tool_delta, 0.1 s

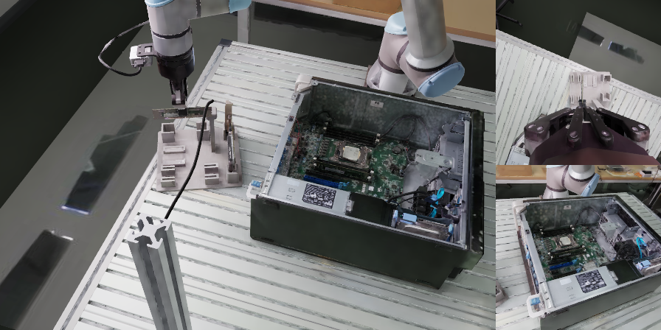R -138 769 813, 1 100 -1, -9 1 100, 2. Camera 998, 1 76 65, 100 -1 0

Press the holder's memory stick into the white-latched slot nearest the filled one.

R471488494500500503499
